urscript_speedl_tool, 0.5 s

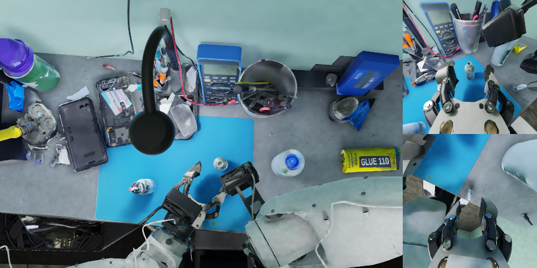R 93 818 -87, -1 100 1, 87 0 49, 44. L -20 802 0, 55 13 83, 84 -1 -55, 63. Camera 890, -6 99 11, 100 6 0

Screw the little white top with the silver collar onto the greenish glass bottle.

speedl(in_tool([-0.001, -0.002, 0.000, 0.01, -0.01, 0.01]), a=5) # right
rq_move(164) # right
speedl(in_tool([-0.052, -0.002, -0.018, 0.03, 0.05, -0.01]), a=5) # left
rq_move(123) # left
